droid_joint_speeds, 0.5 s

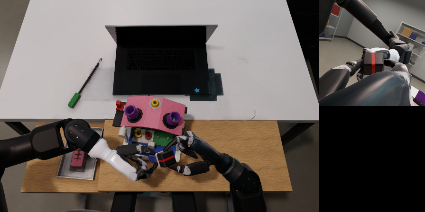R joints -21 -14 10 -6 14 -16 41, 326 -26 239, -45 89 9, 82 38 43, 35, tips 10 90 163, 11 146 178, -5 101 117, -19 108 113, -38 117 110. L joints -64 47 -73 -9 128 1 55, 342 13 178, 50 -84 -20, -82 -38 -43, 19, tips 11 105 157, 11 151 161, 26 112 111, 34 109 111, 57 108 108. Camera 133 -19 880, 47 4 -88, 9 -100 0

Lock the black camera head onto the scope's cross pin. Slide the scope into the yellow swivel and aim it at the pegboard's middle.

[0.01, 0.12, -0.08, 0.11, -0.07, -0.08, 0.12, 1.00, 0.000, 0.000, 0.000, 0.000, 0.000, 0.000, 0.000, 0.000, 0.000, 0.000, 0.000, 0.000, 0.000, 0.000, 0.000, 0.00, 0.00, 0.00, 0.00, 0.00, 0.00, 0.00, 1.00, 0.000, 0.000, 0.000, 0.000, 0.000, 0.000, 0.000, 0.000, 0.000, 0.000, 0.000, 0.000, 0.000, 0.000, 0.000]
